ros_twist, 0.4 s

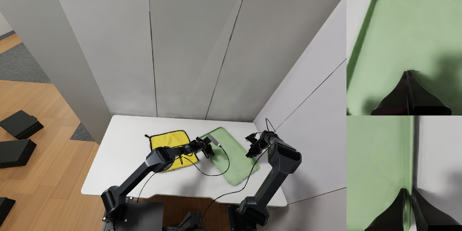R 356 -474 15, -3 1 -100, 56 -83 -3, 11. L 407 -199 14, 45 -57 -69, -77 -64 2, 0. Camera -113 55 908, 66 1 -75, 6 -100 3

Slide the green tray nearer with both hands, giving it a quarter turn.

right_twist: {linear: {x: 0.017, y: -0.034, z: 0.012}, angular: {x: 0.00, y: 0.00, z: 0.24}}
right_gripper: {position: 0.000}
left_twist: {linear: {x: -0.055, y: -0.022, z: 0.011}, angular: {x: -0.01, y: -0.02, z: -0.11}}
left_gripper: {position: 0.000}
